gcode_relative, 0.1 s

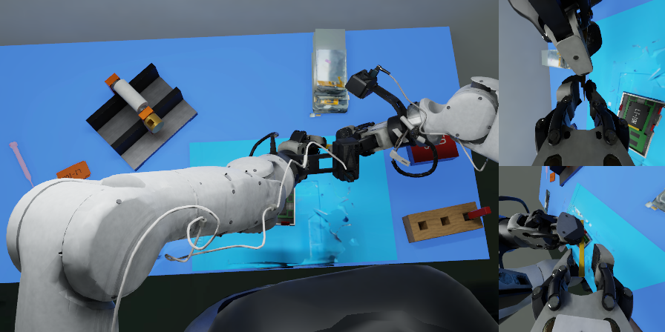R 415 -186 148, 9 79 -61, 42 -59 -69, 35. L 430 -145 133, 42 -59 -69, -83 7 -56, 7. Camera 191 26 1005, 25 -5 -97, -19 -98 0

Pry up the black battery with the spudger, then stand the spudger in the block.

T1 G91 G1 X0.2 Y0.2 Z0.5 A0.2 B-0.3 C0.0 S0.0
T2 G91 G1 X0.0 Y0.0 Z0.0 A0.0 B0.0 C0.0 S0.0
